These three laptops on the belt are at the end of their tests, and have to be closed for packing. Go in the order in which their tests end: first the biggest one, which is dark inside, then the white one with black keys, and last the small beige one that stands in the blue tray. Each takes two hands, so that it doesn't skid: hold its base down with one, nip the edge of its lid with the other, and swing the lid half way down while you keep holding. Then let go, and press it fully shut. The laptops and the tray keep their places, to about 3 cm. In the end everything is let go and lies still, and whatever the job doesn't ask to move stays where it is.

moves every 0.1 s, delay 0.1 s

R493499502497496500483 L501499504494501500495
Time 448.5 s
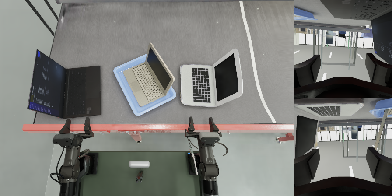C570 R568694301500518598400493501086 L421689296492517598401507491086

R485499504494491499483 L501498507488501499495
R471496508489484498475 L500493515480500499492
R462489511487480497482 L499482522477499499494
R453479515487477497475 L492480525475496498492
R447475518488476497482 L486483524474493499495
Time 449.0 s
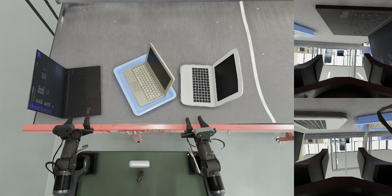C570 R557699302480538590402493481043 L420691301492546588401505488074

R440477519488476497475 L474486513475490499492
R434478520488476497482 L464487503477488499494
R431479520489478498474 L460486491482490499492
R430480520490481498482 L462484484486492498494
R429482518491483498500 L462483479491495498500
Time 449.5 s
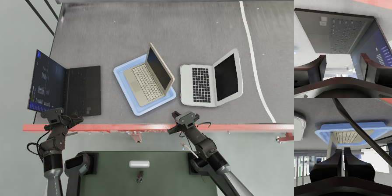C570 R532697306456559567414492450000 L404689300478573565405498470061

R427484516491484498500 L462482477495496498500
R425485515493484497500 L463481480499498498500
R424485514493484496500 L464480484503500498500
R427484511494486497500 L465479493506503498500
R432483509495487498500 L467478501509505497500
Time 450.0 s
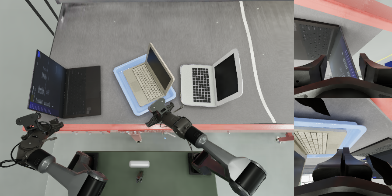C570 R503699311450574545425489434000 L384687288472578556408496461061

R443481507497490499500 L473478511510506497500
R452479505498491500500 L479478517511506497500
R466477504499494501500 L489479520511506497500
R476475503500495502500 L495479520510506498500
R484473502502497503500 L501481519509505498500
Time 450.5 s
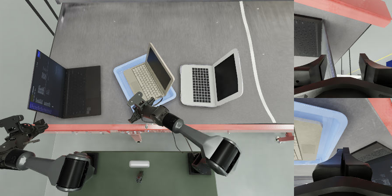C570 R486702313450580534432488428000 L372686289476576560407499464061

R488472501503497504500 L504479517509504498500
R491471501503498505500 L506480515508503498500
R494471501503499505500 L508480514508503499500
R495470501503499505500 L509481514508503499500
R495470501503499505500 L509481514508504498500
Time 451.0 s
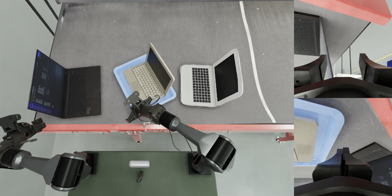C570 R485702313450581532433488427000 L370685290476576561407499464061

R495470501503499505500 L510481514508504498500
R496474501503499504500 L511484512507504498500
R498481500503499503500 L509490508504503498500
R499489500 L507494505502502499500
R500495500 L504497502
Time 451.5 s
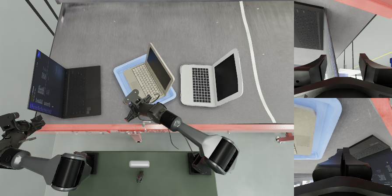C570 R483696313447578534434487426000 L372681293479572566406503466061

L502498501
hold
hold
hold
hold
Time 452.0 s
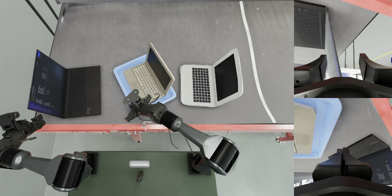C570 R483695313447578534434487426000 L372680293479572566406503466061

R486502507501499501500
R473503514501498502500
R454507524502497503500
R442511530503497503500
R436512534504496504500
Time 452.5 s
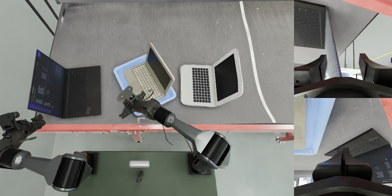C570 R471696320444576534437487423000 L372680294479572566406503466061

R434510535504496505500
R435508535505496506500
R435505534506496508500
R440503530506496508500
R445500527506496508500
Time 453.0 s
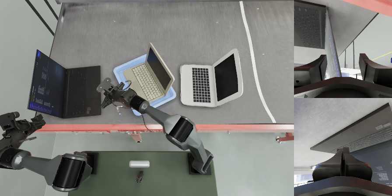C570 R443704334437570534443488419000 L372680294479572566406503466061

R454496522505497508500
R461492519505497508500
R474495513504498506500 L500502503500502498500
R483499508503499505500 L500503507500504496500
R489499505502500504500 L501506514500507493500
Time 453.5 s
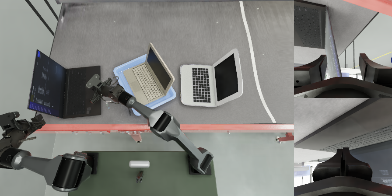C570 R428712342433566534447489416000 L372680294480572567406504468061

R490496505502501504500 L502509519500510490500
R492492504502501504500 L502510523500510489500
R495489503502501504500 L503510524501510489500
R498491502501501503500 L504509522501508491500
R501494501500501501500 L504507519501506493500
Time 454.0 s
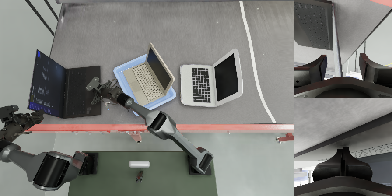C570 R426720342434567533447489416000 L371684303497573568403515479061

R502498499499500500500 L504505515501504495482
R503505498498500498500 L504503511501502497482
R503504498 L504501506501501499460
R503503498 L504500503500500502462
R503503498 L509499502499500506477
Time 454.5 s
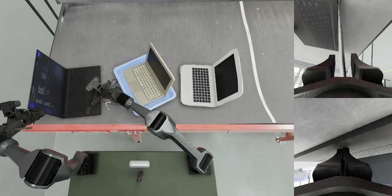C570 R426720342434568532448489415000 L373685307502573568403518483010

R503503498 L515498502498500510500
R503503498 L520498503497500518500
R503503498 L523498503496500523500
R503503498 L525500504496500525500
R503503498 L523501505496499526506
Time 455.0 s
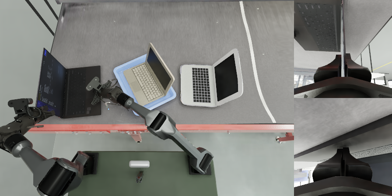C570 R426720342434568532448489416000 L384684309488575565401497485005

R503503498 L519501506497499525500
R503503498 L516501507498499523500
R502503499 L513502507499500520500
R502503499 L512502508500501518500
R502503499 L511502508500501517500
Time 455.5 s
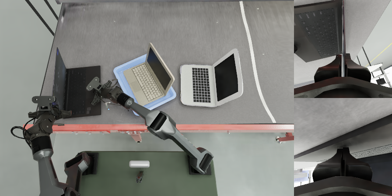C570 R426720341434568532447489416000 L394685310469573560405471487005

R501503499 L511503508500502517500
R501503498 L513505507500502518500
R501502498 L514506507499502519500
R501502499 L517509508498502523500
R501502499 L519511508498501526500
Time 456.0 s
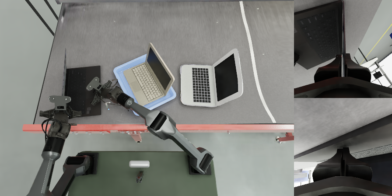C570 R427720341434568532447489416000 L401688311454568558413452488005

R500502499 L518510508499501526500
R500502500 L517509508500502525500
R500502500 L512506508500503521500
L508504507501503517500
L503500507501503512500
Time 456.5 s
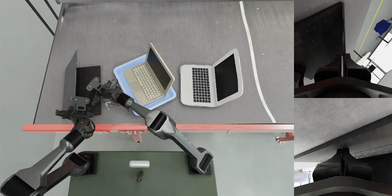C570 R427720341434568532447489416000 L409693312439558554427432489005

L501498507502504509500
L499497507502504508500
L499497507502504507500
L498496507502504507500
L498496507502504507500
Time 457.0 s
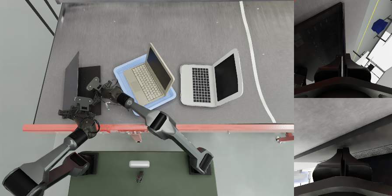C570 R427720341434568532447489416000 L410693312437557554428431489005

L498496507502504507500
L498495506502504506500
L498495506501503505500
L497495506501503505500
L497494506501503505500
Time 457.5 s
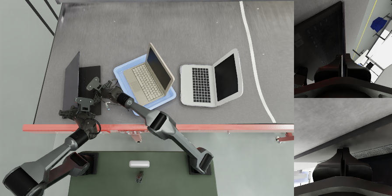C570 R427720341434568532447489416000 L410694312437555555429430489005

L497495506501503504500
L497495506501503504500
L497495504501503504535
L497495503501503504535
R497483504503501505500 L493494497501502504521
R493465508506502509500 L490492491501501504500
R499454505505502508500 L488494482501501501500
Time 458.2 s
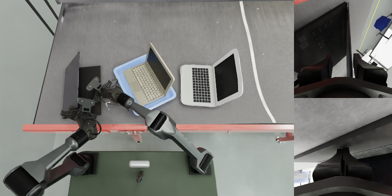C570 R427720341434568532447489416000 L411697311440558556428431493039

R505443501505502508500 L486495475501501499500
R518435504505503507500 L484485476500502497500
R528429508505505507500 L482475480499502496500
R540419513506507508514 L481466494499502495482
R551415518506509508510 L482461506499502494482
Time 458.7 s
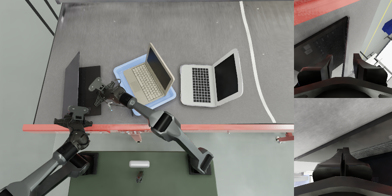C570 R437714338438573530445488417005 L407694301449566555419442493030

R558415519506510508516 L490464525500504493471
R560418517506511508509 L498469539501505492479
R560422515506511508515 L506479548502505491493
R560426514506510507511 L512487552503505491500
R561430513506510507515 L521501540504505491500
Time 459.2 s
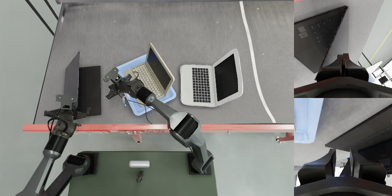C570 R462693342443573537435488425030 L407687312460576552410457493000

R561433513506510506510 L528511527504504490500
R561437512507511506515 L531518517505503490500
R562440512507511506511 L533522514505502489500
R563443512507511505515 L532526513505502489500
R564446511507511505511 L530528513505503490500
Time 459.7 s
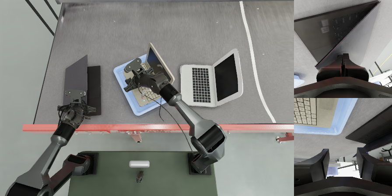C570 R489676345449573545425488435055 L418699317472582550405471493000

R563450510507511505505 L525528512505503493500
R562454509507511505500 L522527512504503495500
R558458508507511504500 L516523511504503496500
R555462507507511504500 L513520510504504497500
R547467506506510504500 L509516508504504498500
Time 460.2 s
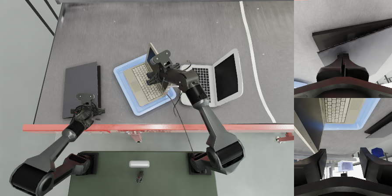C570 R516664346457573553416489447060 L425714318478584550403479491000

R541470506506509504500 L507513507504504499500
R531474507506507504500 L505509507504503500500
R525477507506506504500 L504507507503503501500
R516480507506504504500 L502504507503503501500
R500500500500500500500 L500500500500500500500
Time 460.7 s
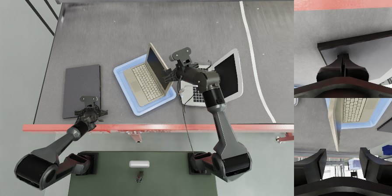C570 R531659346463573557411490455060 L427719318478583552402480490000

R500500500500500500500 L500500500
R500497503
R500491507504501502500
R499488509505502503500
R499488509505502503500
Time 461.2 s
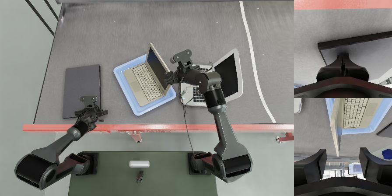C570 R531662343464576553412490454060 L427719318478583552403481489000

R499488509505502503500
R498488509506501503500
R498488509506501503500
R499490508505501503500
R499492505503501502500
R498495502
R498497501
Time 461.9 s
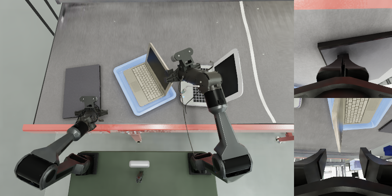C570 R531659346463573557411490455060 L427719318478583552403481489000

hold
hold
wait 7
R505500500 L500487501
R510499501500502500500 L501474502500503501500
R518498500500503500500 L514467504503508502500
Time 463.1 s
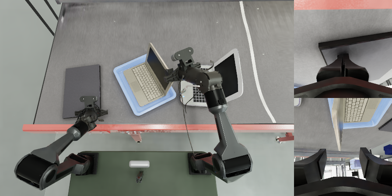C570 R531659346463573558411490456060 L427718317479584550402482489000

R525498499500505500500 L524463508506512503500
R543495497501508499500 L541458511509518504500
R557495495501510499500 L552453512511522504500
R567496493501512499500 L560450512513525504500
R568497493500513499500 L561450512514525504500
